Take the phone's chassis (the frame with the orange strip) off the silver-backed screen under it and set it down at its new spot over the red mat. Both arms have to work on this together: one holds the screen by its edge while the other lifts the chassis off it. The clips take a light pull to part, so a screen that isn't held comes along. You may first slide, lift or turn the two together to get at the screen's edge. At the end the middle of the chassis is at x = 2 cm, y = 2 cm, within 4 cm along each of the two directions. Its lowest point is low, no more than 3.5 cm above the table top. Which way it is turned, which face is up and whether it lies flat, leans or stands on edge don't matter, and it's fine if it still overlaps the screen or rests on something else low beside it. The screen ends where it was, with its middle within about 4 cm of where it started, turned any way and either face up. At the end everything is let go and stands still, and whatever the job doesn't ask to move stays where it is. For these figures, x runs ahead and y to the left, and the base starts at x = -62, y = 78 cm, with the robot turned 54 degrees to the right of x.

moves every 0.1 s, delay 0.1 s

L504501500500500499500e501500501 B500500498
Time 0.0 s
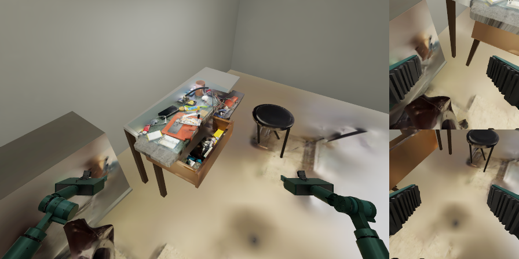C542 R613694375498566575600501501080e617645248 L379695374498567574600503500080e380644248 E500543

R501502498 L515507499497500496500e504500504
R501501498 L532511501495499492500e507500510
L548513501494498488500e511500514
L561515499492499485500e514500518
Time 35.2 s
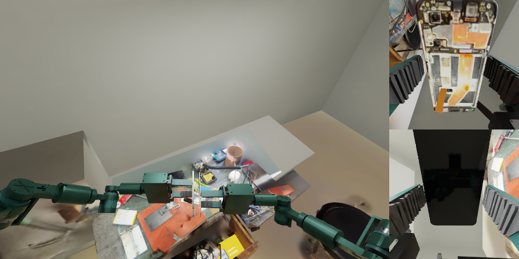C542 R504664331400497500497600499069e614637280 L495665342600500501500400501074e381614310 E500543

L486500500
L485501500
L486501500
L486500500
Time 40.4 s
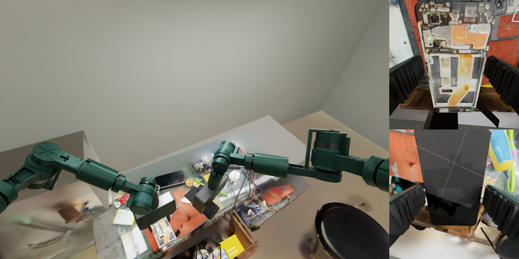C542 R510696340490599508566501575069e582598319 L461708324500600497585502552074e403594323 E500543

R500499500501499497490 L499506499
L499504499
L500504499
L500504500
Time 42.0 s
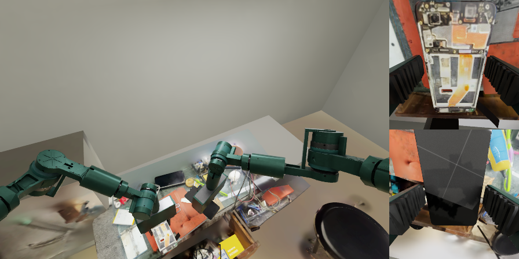C542 R510695340492599509565499576069e580598319 L461715324500600497585502552074e405598321 E500543

hold
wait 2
L499502500
L499503500
L500503500
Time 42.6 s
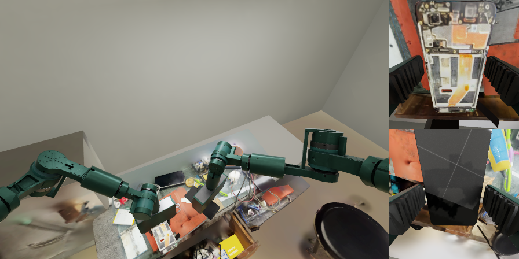C542 R510695340492599509565499576069e580598319 L460716324500600497586502552074e405599321 E500543

L500503500
L500503500
L500500500
L500500500
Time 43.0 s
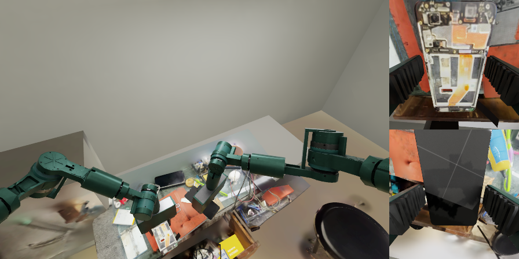C542 R510695340492599509565499576069e580598319 L461716324500600498586501552074e405599320 E500543

hold
hold
L500500500500500500514
L500500500500500500506
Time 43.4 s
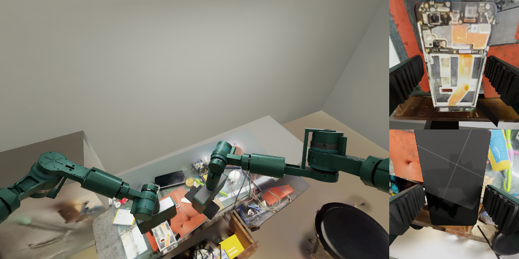C542 R510695340492599509565499576069e580598319 L461717324500600497586502552076e406599320 E500543

hold
hold
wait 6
R497501498 L500497500
R494501497 L500494500
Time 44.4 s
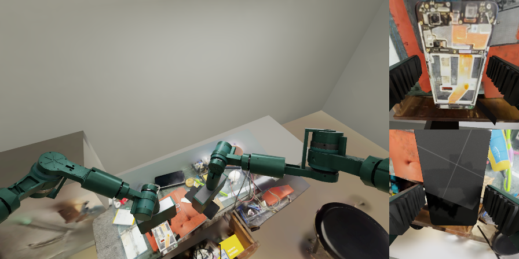C542 R510695340492599509565498576069e579598319 L461716323500600497586502551079e405599321 E500543

R491502495 L497491500
R489503493 L495489500
R488503492 L492489500
R488503493 L490490500
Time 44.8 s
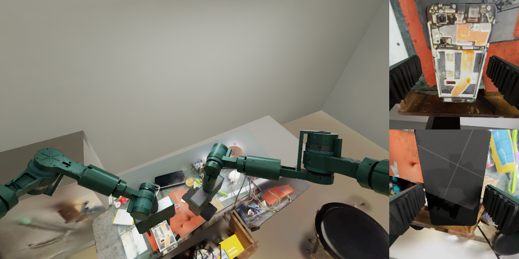C542 R506696338493599509565498576069e575598317 L459712323500600497586502551079e402597322 E500543

R488504493 L489491500
R488505493 L490491500
R489506494 L489491500
R489506494 L489491500
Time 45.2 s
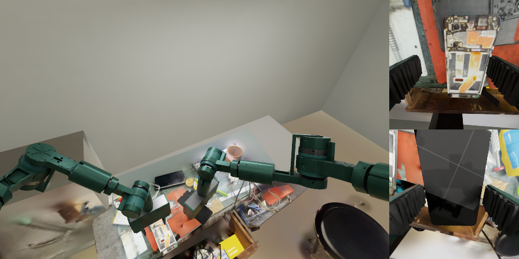C542 R501698336493599509565498576069e570598314 L455709322500600497586502551079e397594324 E500543

R489507494 L489491500
R489508494 L490491500
R491510495 L489491500
R491510496 L489491500
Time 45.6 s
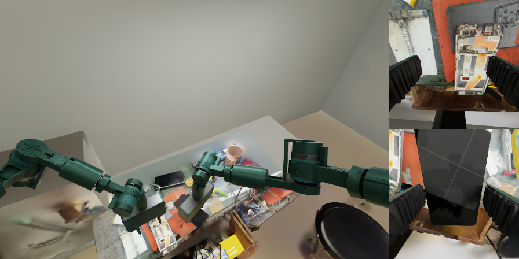C542 R497702334493599509565498576069e564599310 L450705322500600497586502551079e392592325 E500543

R495506497 L494495500
R495506498 L494495500
R495509499 L493493499
R495507498 L494495500
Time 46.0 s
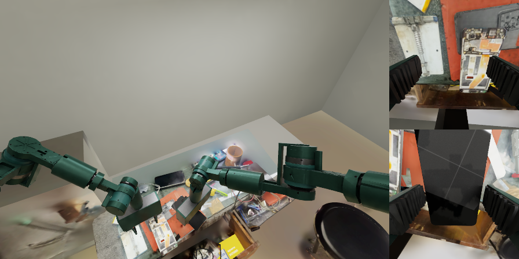C542 R496706333493599509565498576069e559599307 L447702321500600497586502551079e389590326 E500543

R496506499500500499490 L494495500
R497507500 L493494500
R495507499e487499489 L493494500
R497505499e493501493 L496497500
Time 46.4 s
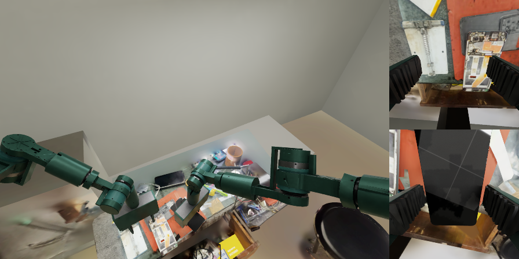C542 R494708333493599509565497576069e554598303 L445700321500600497586502551079e386589326 E500543

R499505498 L496497500
R499505500 L495496500
R497505500 L495496500
R497505500 L496496500
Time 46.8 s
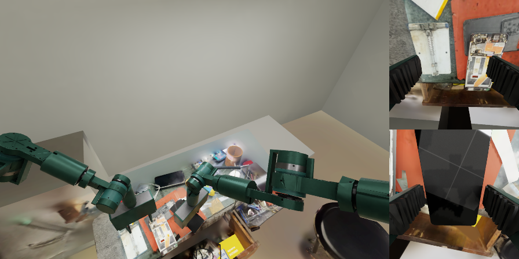C542 R494710333494599509565497576069e551597300 L443698321500600497586502551079e383588326 E500543

R498506501e497505497 L497498500
R499504501 L497498500
R499505500 L497499501
R499504501 L497498500
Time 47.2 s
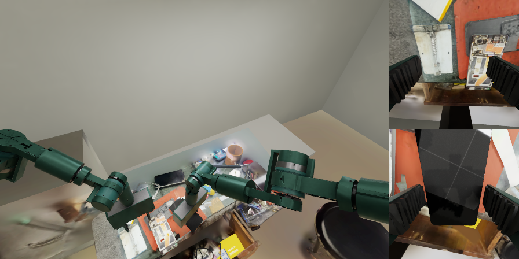C542 R493710333493599509565497576069e550597300 L442695321500600497586502551079e381586327 E500543

R499505501 L497498500e494503499
R500506500 L497499501
R499504500 L497498500
R499504500e500510496 L497498499
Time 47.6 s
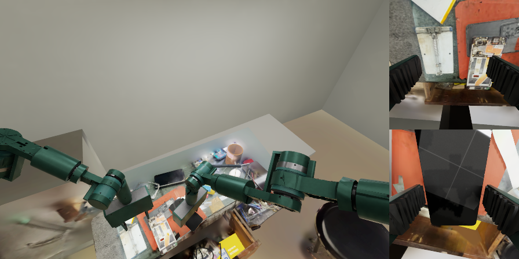C542 R493709333494599509565497576069e549596300 L440692321500600497586502551079e380584327 E500543

R499504501 L498499501
R499504501 L498499500
R499504500e501512495 L497499500
R499505501e501512494 L497499500
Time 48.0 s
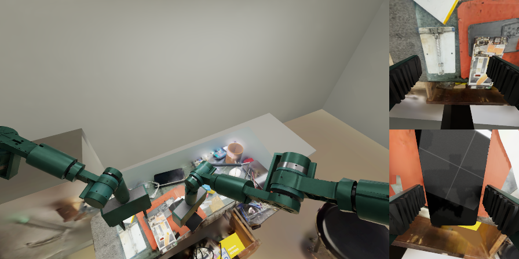C542 R491708334493599509565497576069e549596299 L439690321500600497586502551079e378582327 E500543

R500504500 L498498500
R500502500e499505494
Re500506494
Re499504495
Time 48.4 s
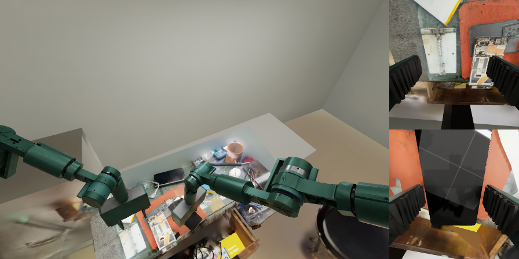C542 R491709334493599509565498576069e549598299 L439689321500600497586502551079e377582327 E500543

hold
hold
hold
R500503500
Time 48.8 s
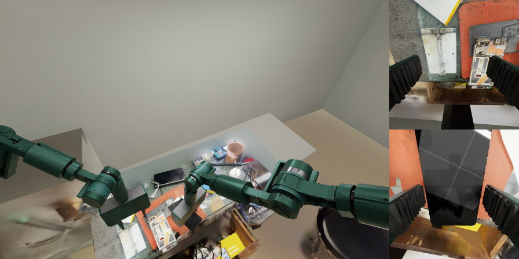C542 R492709334493599509565498576069e549599298 L439689321500600497586502551079e377582327 E500543

R499504501
R499504501
R500505500
R500504500
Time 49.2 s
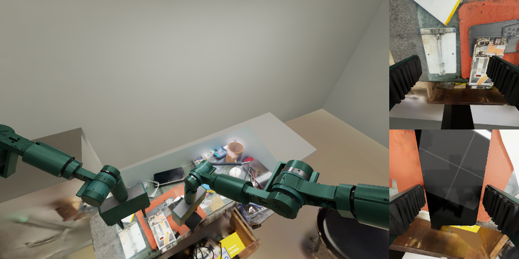C542 R492709334494599509565497576069e549598298 L439688321500600497586502551079e377582327 E500543

R500504500
R500504500
R500505499
R500500500
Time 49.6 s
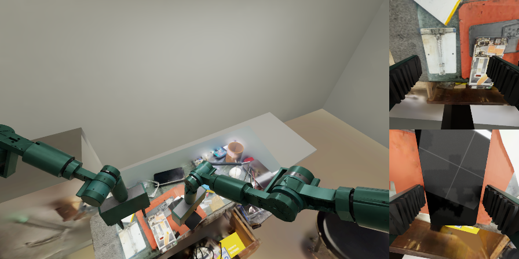C542 R491709335493599510565497576069e548599298 L439687321500600497586502551079e377581327 E500543

R500500500
hold
hold
hold
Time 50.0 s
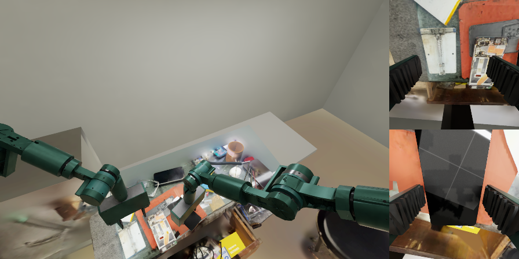C542 R491708334493599509565498576069e548598298 L439686321500600497586502551079e377581328 E500543

R500501500500500500514
R500501500500500500512
R500501500500500500507
hold
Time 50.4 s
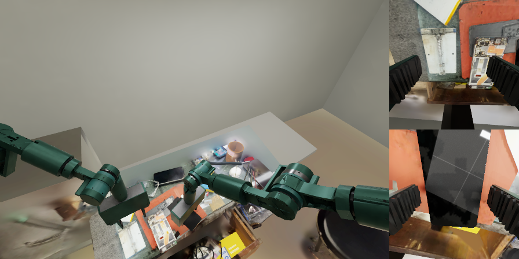C542 R491709334493599509565497576080e548598298 L439686321500600497586502551079e377581328 E500543

hold
hold
R500492500
R500483500
R504466500
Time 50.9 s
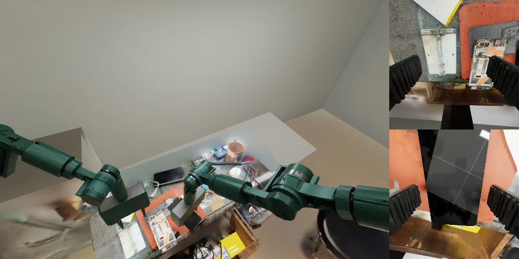C542 R491709334493599509565498576080e551600299 L439689321500600497585502552079e377583327 E500543

R508455499
R518448500e570538523 L499503500
R530450481499497500500e573535525 L500506500
R542456479499497499500e562519522 L500506500
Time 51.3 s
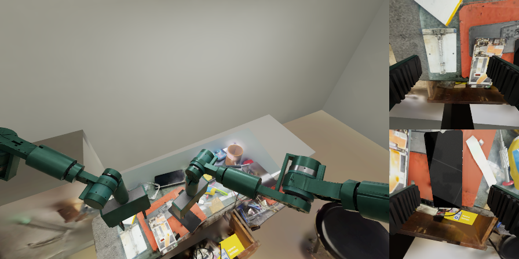C542 R496693333493599509566498575080e564606305 L439692321500600497586502552079e378584327 E500543

R542465491 L500505500
R529477497 L500503500
R516486498
R507493499
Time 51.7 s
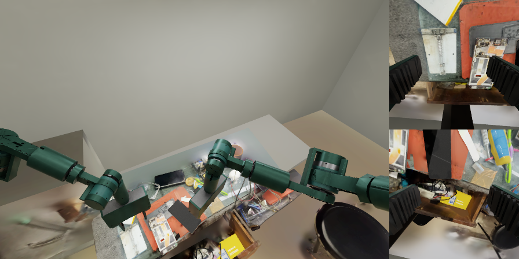C542 R509682331493599510565497576080e580610311 L439693321500600497586502552079e378585327 E500543

R502498500
hold
hold
hold
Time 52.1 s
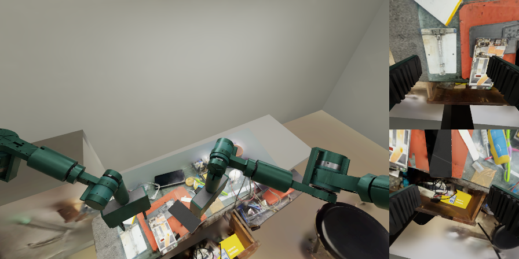C542 R509681331493599510565497576080e582610311 L439693321500600497586502552079e378585327 E500543

hold
hold
hold
hold
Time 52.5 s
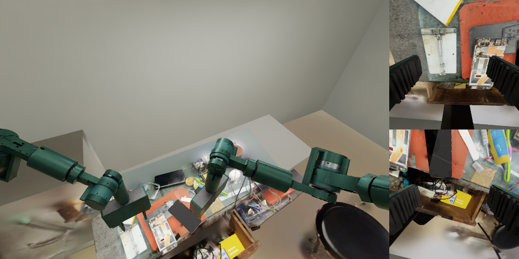C542 R509681331493599510565497576080e582610311 L439693321500600497586502552079e378585327 E500543

hold
hold
hold
hold
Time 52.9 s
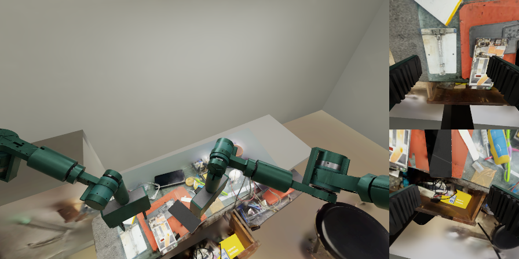C542 R509681331493599510565497576080e582610311 L439693321500600497586502552079e378585327 E500543

hold
hold
hold
hold
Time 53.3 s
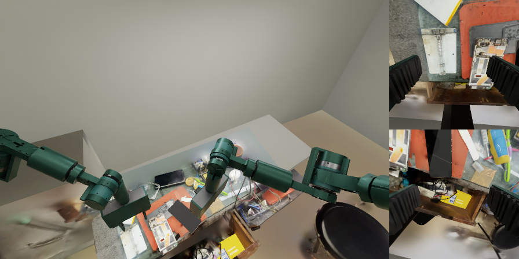C542 R509681331493599510565497576080e582610311 L439693321500600497586502552079e378585327 E500543

done
